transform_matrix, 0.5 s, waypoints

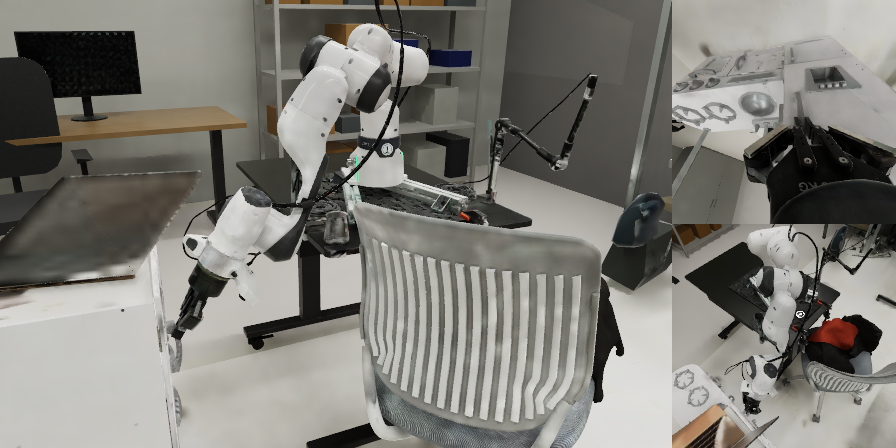R 628 380 11, 52 -7 -85, 13 99 0, 14. Camera 662 1463 639, -32 -88 -35, -94 34 0
matrix: -0.843 0.130 0.522 0.628 0.108 0.992 -0.072 0.380 -0.527 -0.004 -0.850 0.011; gripper: 0.014

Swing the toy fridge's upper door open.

matrix: -0.837 0.356 0.415 0.555 0.317 0.934 -0.163 0.410 -0.446 -0.005 -0.895 0.013; gripper: 0.000
